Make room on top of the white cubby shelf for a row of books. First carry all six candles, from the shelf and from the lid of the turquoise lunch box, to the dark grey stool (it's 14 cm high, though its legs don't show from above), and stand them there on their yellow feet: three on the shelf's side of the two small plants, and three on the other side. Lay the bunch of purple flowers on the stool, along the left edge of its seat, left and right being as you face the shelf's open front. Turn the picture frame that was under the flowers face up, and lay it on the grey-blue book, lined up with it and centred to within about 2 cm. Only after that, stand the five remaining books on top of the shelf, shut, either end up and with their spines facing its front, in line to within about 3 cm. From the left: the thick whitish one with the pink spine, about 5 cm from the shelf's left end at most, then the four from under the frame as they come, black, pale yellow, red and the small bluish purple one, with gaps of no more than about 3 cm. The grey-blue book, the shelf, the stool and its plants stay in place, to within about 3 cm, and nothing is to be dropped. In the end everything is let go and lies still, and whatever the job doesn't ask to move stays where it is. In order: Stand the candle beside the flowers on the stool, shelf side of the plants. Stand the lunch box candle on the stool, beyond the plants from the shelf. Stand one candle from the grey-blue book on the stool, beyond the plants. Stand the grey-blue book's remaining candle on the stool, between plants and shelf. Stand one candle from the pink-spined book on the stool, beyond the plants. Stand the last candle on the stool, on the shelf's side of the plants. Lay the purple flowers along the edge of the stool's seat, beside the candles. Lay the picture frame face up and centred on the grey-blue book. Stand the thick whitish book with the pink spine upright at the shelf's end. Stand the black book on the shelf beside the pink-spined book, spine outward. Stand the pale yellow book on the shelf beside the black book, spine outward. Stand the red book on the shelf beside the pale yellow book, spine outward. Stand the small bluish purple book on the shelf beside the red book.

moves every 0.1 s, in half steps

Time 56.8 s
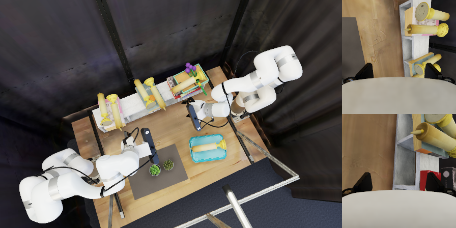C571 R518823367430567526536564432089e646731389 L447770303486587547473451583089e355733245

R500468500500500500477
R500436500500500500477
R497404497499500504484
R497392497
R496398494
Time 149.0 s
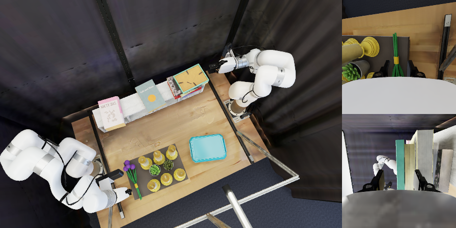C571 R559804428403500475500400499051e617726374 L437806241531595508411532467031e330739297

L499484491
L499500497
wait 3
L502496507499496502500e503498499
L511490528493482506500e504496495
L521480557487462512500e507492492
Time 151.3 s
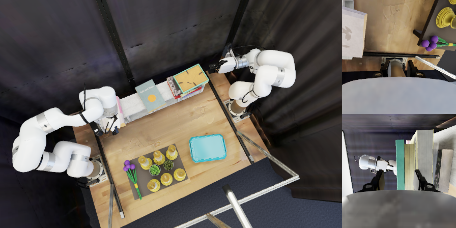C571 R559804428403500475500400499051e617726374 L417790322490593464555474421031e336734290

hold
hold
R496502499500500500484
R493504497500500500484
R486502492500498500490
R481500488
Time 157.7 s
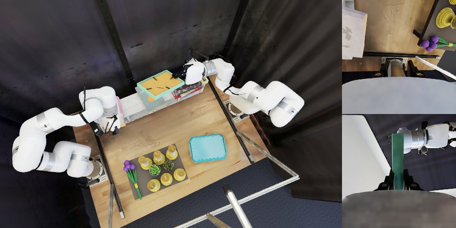C571 R500737377415468458507414550014e636747335 L417790323491593464555475421031e336734290

R475440460440468511490e499442568
R473440470436466510490e490442576
R472442478432464510490e482444581
R467452491426466508490e472448583
R461464500425466505490e462452586
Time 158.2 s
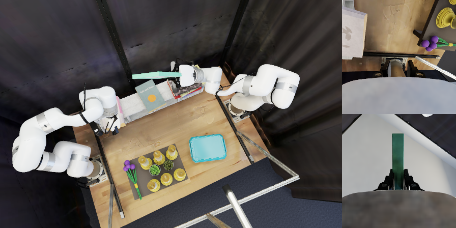C571 R494722372431436465494457590014e633734353 L417790323491593464555475421031e336734290

R456480509426468503490e452460586
R449498521422470502490e440466582
R444520523423472500490e429476578
R437546523423476498490e422484573
R435570524422480496490e415494566
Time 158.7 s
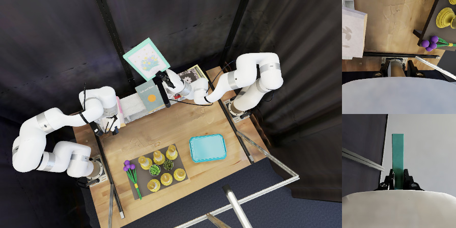C571 R479725380438422509468535588014e614726375 L417790323491593464555475421031e336734290

R435596518426484493490e410502555
R441616509431490490490e407512546
R447636505434494487490e405520534
R456650492437496486490e406526526
R467658479442500484490e411532515
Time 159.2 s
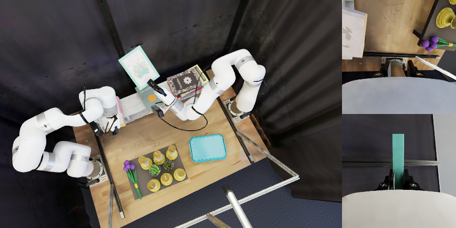C571 R467760383431448550471583547014e591730385 L417790323491593464555475421031e336734290

R481662471450504480490e416538506
R493660467456506481490e421540499
R506654462460508482490e428542493
R517644462467508481490e438542489
R523630462473508481490e447540488
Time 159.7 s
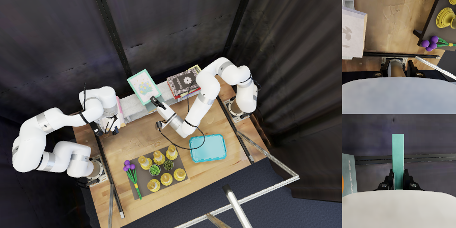C571 R469801376430483569489599513014e573740384 L417790323491593464555475421031e336734290

R530614467479510483490e454538486
R529594468484508487490e463534486
R525572473487506489490e473526487
R520552482490504492490e482518491
R511528489495502496490e489510496
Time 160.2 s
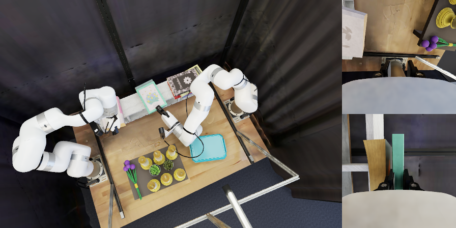C571 R476821370433500575500600500014e565747381 L417790323491593464555475421031e336734290

R504508495e494504498
hold
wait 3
R499502502
R499504502
R500508500
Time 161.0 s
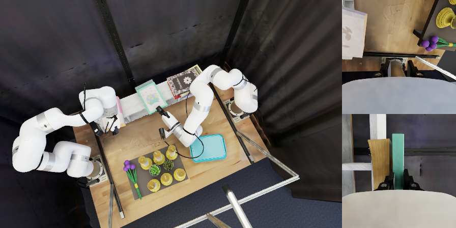C571 R476822370434500575501600500014e564748381 L417790323491593464555475421031e336734290

R500508500
R500508500
R500506500
R501508498
R501508498
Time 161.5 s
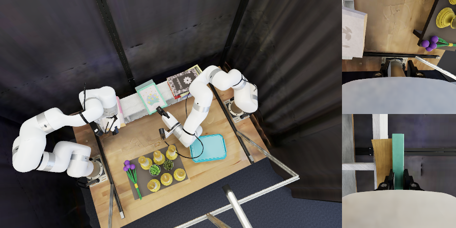C571 R476824370434500575501600500014e563749381 L417790323491593464555475421031e336734290

R500508500
R498506499
R500508500
R500510500
R500500500
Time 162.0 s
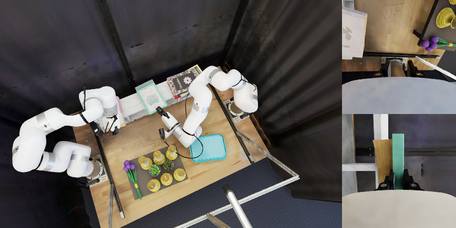C571 R476825370434500575500600500014e562750381 L417790323491593464555475421031e336734290

hold
hold
hold
hold
R500502500500500500536 L500500500500500500540
R500502500499500502536 L500500500500500500540
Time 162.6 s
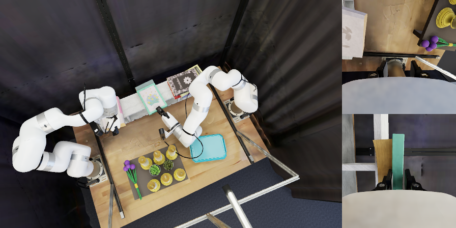C571 R476824370434500575500600500029e562750381 L417790323491593464555475421052e336734290

R500502500500500500530 L500500500500500500531
R500502500500500500511 L500500500500500500512
hold
hold
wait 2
R502494490
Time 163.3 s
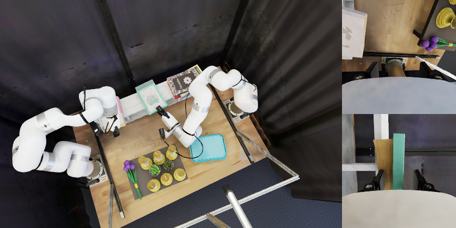C571 R476825370434500575500600500049e562750380 L417790323491593464555475421073e336734290

R504488478
R505486472
R504486474
R504490484
R501486487
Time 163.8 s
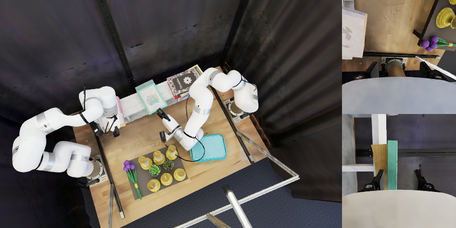C571 R477822364434500575500600500049e563750378 L417790323491593464555475421073e336734290

R498480484
R496476481
R498478482
R494486500
R491494512
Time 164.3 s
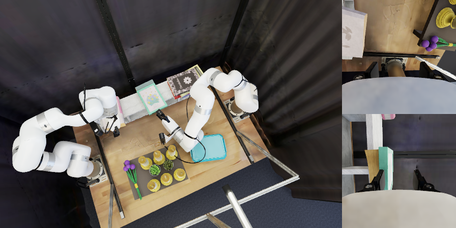C571 R476817362433500575500600500049e564748378 L417790323491593464555475421073e336734290

R493498519
R492500514
R492500514
R494500515
R495498513
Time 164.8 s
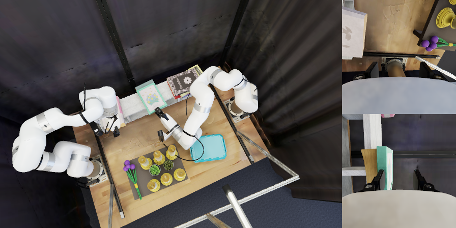C571 R474818365434500575500600500049e564748379 L417790323491593464555475421073e336734290

R495498513
R495498513
R496500511
R496500509
R496500509
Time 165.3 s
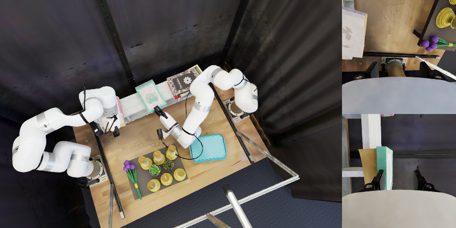C571 R473817367434500575500600500049e565748380 L417790323491593464555475421073e336734290

R496498509
R497500507
R498500506
R498500506
R497500507
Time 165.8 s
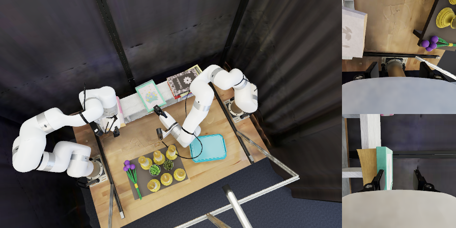C571 R472817368434500575500600500049e565747381 L417790323491593464555475421073e336734290

R499500508
R499498508
R497498507
R497498507
R498500506
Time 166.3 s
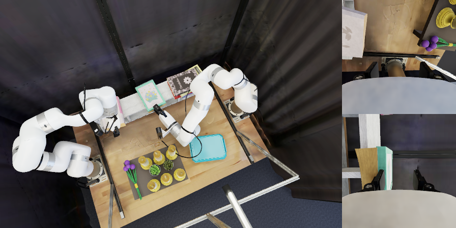C571 R472817370434500575500600500049e565747382 L417790323491593464555475421073e336734290

R498500506
R497500507
R497500507
R500500506
hold
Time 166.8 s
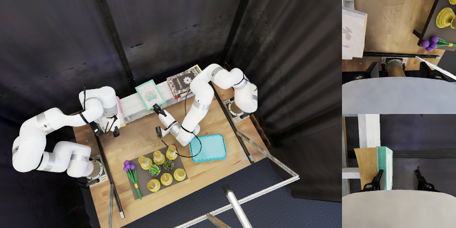C571 R471817371434500575500600500049e566746382 L417790323491593464555475421073e336734290

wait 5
R512482481
R523466462
R546448458
R566440474
R563442486
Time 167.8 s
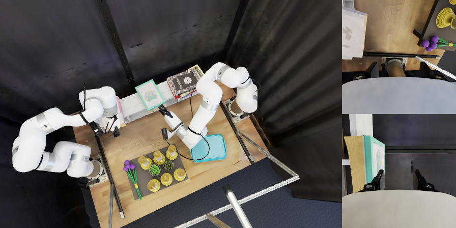C571 R481808366435501576500600499049e572741380 L417790323491593464555475421073e336734290

R555452491
R529474496
R508490497
hold
hold
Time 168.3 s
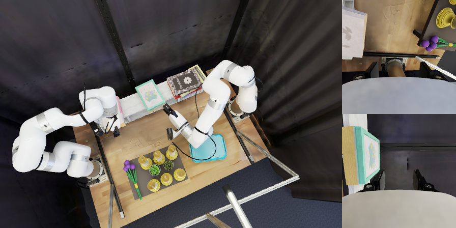C571 R488802365434500575500600500049e580736380 L417790323491593464555475421073e336734290

hold
R475450525501506513500e511494504
R428312597505518549500e544476513
R421136692513534589500e585460518
R466238643508528561500e561472509
R538184656517532571500e571476500
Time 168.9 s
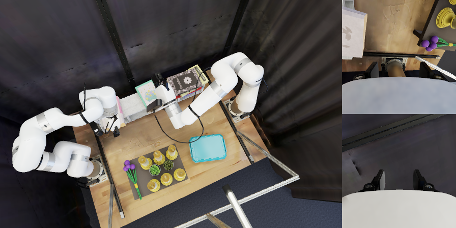C571 R476746393456465583454588512049e593730382 L417790323491593464555475421073e336734290

R533272598517518550500e550484498
R620172645526536572500e573482490
R584284576521520545500e546490492
R650252588522528554500e559490486
R634298548526522542500e546494486
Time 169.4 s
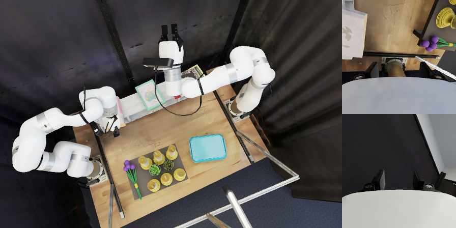C571 R496687416493438578427556539049e606726381 L417790323491593464555475421073e336734290

R595378531513516528500e528496487
R512482496
R495504496
hold
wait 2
L499500502501498503500e504498500
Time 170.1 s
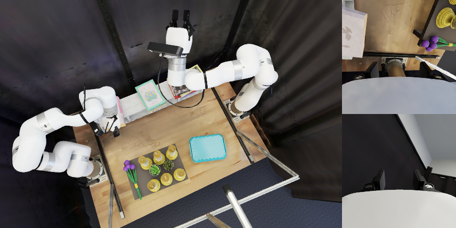C571 R509671420507433574424544547049e609726379 L417790323490593464556475421073e338733290

L499502504505494510500e517490494
L497504507511488521500e537480487
L496506511517482533500e557472479
L497510514523480541500e575470478
L498512516526476549500e594470479
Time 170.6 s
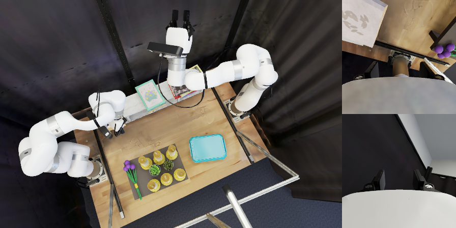C571 R509671420507433574424544547049e609726379 L416791325469592474571504429073e351728286

L501516515528472554500e610476481
L504522517533472560500e622484485
L506528517534474562500e631496493
L509536516534476562500e635508501
L509542516534480562500e633522511
